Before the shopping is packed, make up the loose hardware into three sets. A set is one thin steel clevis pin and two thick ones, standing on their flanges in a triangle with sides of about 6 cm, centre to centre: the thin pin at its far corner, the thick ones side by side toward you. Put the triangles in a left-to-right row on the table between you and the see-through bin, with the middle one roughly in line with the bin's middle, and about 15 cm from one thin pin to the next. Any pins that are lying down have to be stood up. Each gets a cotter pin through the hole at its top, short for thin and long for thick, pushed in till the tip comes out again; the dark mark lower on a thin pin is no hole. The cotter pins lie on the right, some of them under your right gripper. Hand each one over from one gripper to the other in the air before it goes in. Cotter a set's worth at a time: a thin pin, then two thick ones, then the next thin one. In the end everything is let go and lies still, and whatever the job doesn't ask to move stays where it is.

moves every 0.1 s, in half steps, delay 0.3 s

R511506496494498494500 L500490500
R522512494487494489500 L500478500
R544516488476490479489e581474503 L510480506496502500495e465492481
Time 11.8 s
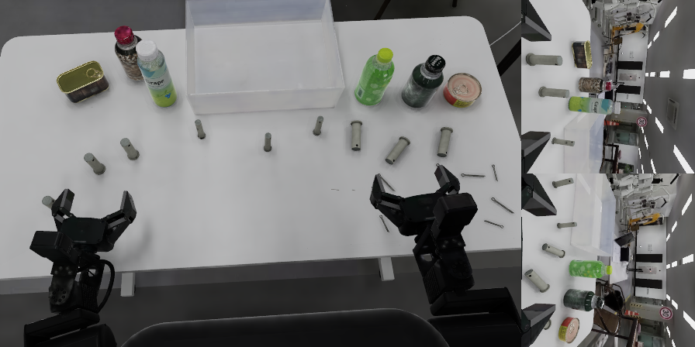C568 R569675325487520597599497514107e580645186 L428687321506505600600494494107e447649192

R555520483470486473489e597466507 L520486509492504502495e452490482
R565522480466478467483 L538496517487510505487
R568526478463476469489 L544504523482510506490
R575524481464474468484 L553506531479510508481e451494511
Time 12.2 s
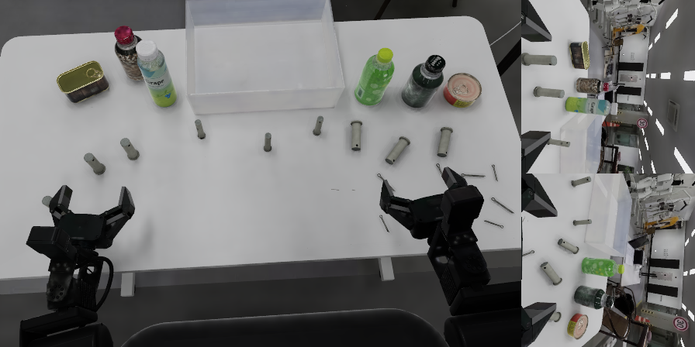C568 R573678323485531594598492519105e587643186 L428684321505506600600494495106e445648191

R571522483465472469489 L562504538477512509486e437496523
R573524482465470472484 L574504542476518510477
R576528483464470475489 L576504546475518508484
R575530481464468475484 L573500548477518509476e464504565
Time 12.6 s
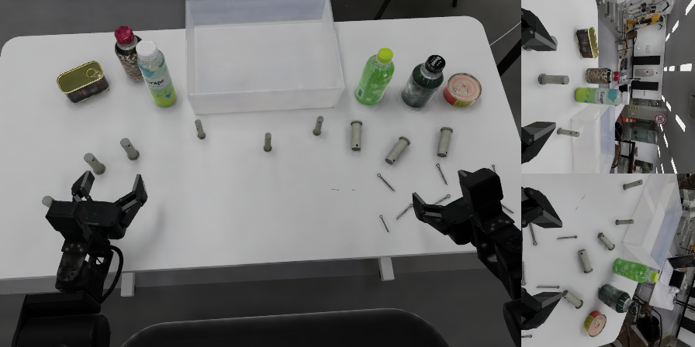C568 R588685318479561576587477543083e608632192 L438686326511521597599497490087e436647191

R574532479463466478489 L571498549477518509484e464502577
R574530479463464480484 L564500546477518509479
R577532480464462482489 L561496543482516506487
R571530483467464484486 L549496536487512505485
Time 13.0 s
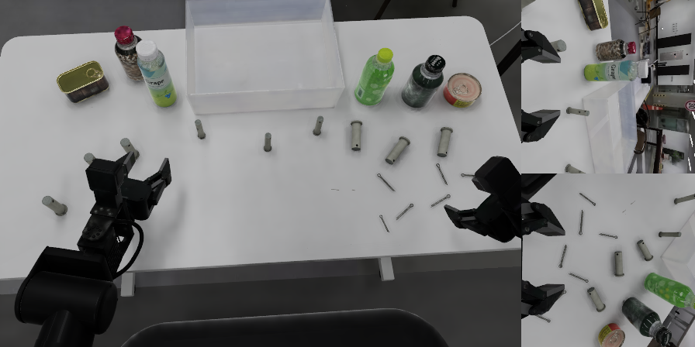C568 R602691313476582552570478568065e624620204 L452689334520541589598500478060e430648201

R567528483470466488490 L541500529487510505491
R549520489475474494490 L532500523489508502491e490494550
R539514495484484496495 L525496518494506501495e487492540
R518506499492492498500 L506500510
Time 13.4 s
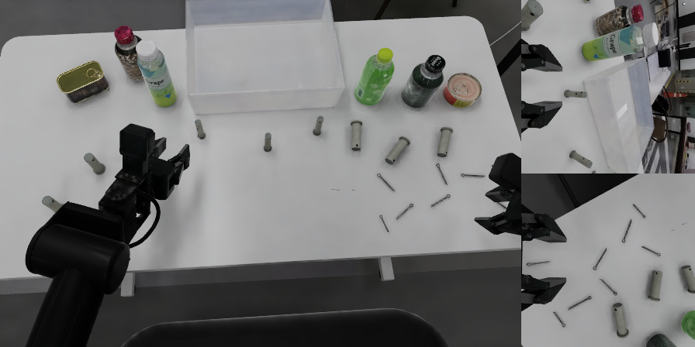C568 R615697308475594522547492588048e630610216 L463691341526554580595501469040e428648214

R505502501 L503500505
hold
hold
hold
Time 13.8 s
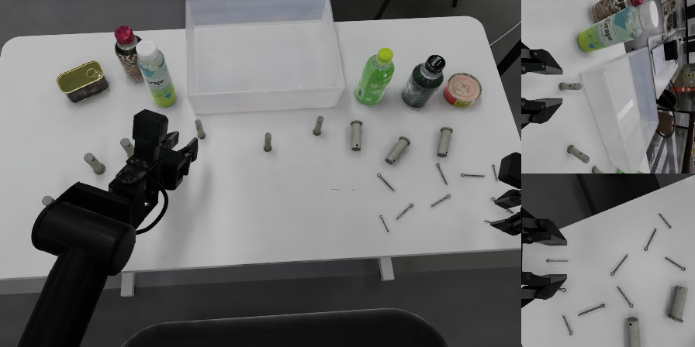C568 R622700307476597509537500593041e629611222 L467690343528557577594501466034e427648221

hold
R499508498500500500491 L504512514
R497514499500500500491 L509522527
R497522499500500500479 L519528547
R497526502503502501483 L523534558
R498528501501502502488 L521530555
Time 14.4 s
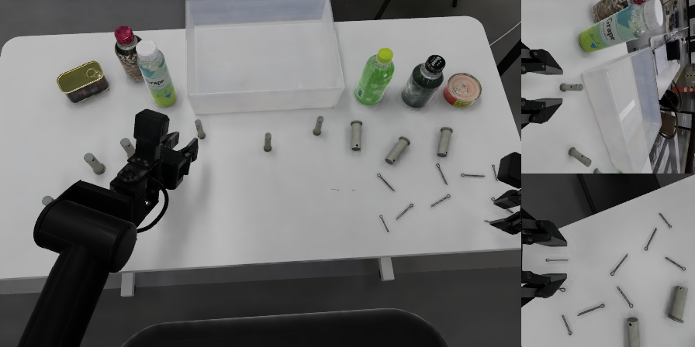C568 R622700307476597509537500593039e629611223 L466692344528558577594501466034e427648222

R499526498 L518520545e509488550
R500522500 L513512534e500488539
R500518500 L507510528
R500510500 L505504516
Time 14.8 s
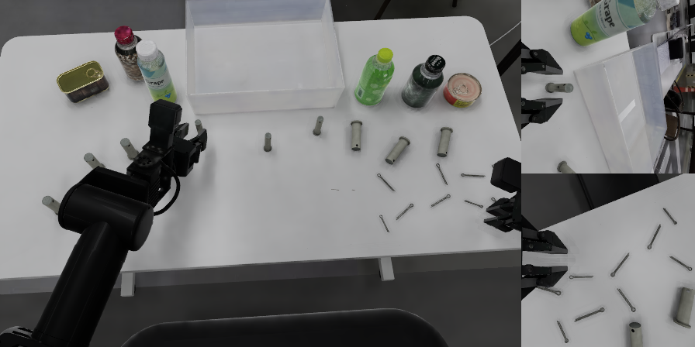C568 R621705307476597510537500593018e627614223 L470700354528558577594500466034e432647231

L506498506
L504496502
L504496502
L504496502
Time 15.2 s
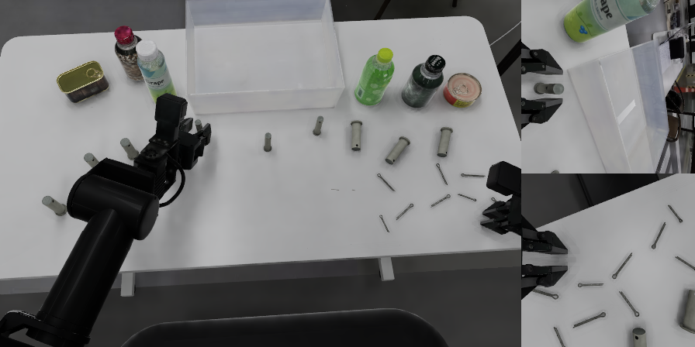C568 R621708306476597509537500593017e626616224 L471702358528558577594501466034e433646237

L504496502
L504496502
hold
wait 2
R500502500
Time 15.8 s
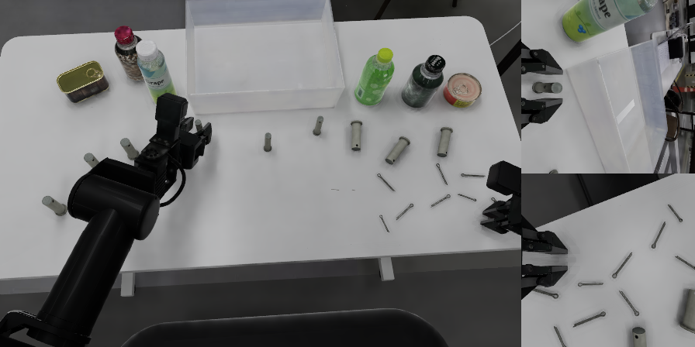C568 R621708307476597510537500593017e626616224 L472702358528557577594501466034e433646237

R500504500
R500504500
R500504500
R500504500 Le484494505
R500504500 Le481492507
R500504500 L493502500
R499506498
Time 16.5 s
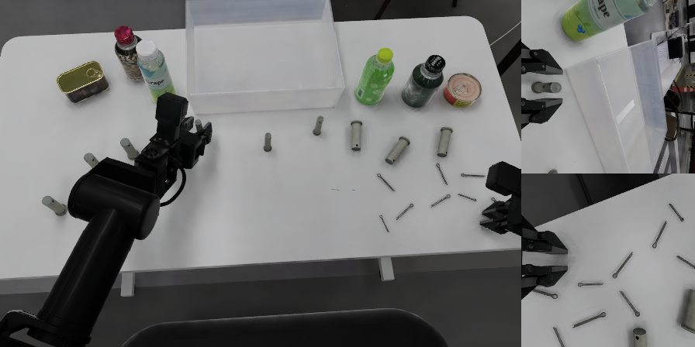C568 R621709307476597510537500593017e625616224 L472702358528557577594500466034e433646237

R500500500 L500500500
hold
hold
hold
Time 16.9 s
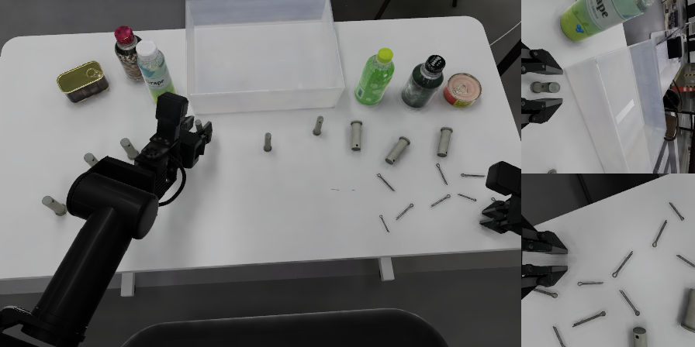C568 R621709307476596510537500593017e625616224 L472701359528557577594501465034e431645238

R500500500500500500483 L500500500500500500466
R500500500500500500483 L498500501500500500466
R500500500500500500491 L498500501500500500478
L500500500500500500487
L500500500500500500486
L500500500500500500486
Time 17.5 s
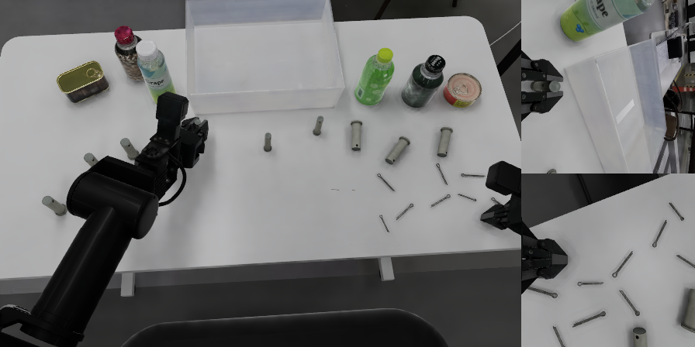C568 R621709307476596510537500593000e625616225 L472701359528557577594501465014e431645238

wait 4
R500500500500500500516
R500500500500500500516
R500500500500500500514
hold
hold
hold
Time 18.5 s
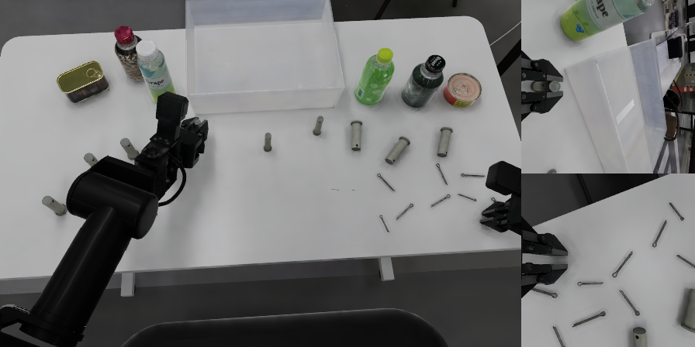C568 R621709307476596510537500593014e625616225 L472701359528557577594501465014e430645238

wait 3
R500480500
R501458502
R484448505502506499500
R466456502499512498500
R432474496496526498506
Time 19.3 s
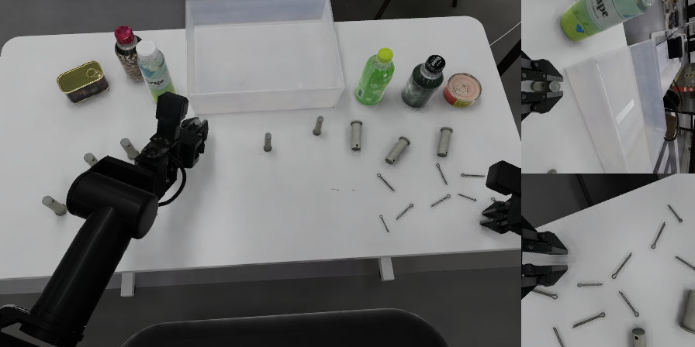C568 R621709307476597509537501593016e626616224 L472701359528557577594501465014e430645238

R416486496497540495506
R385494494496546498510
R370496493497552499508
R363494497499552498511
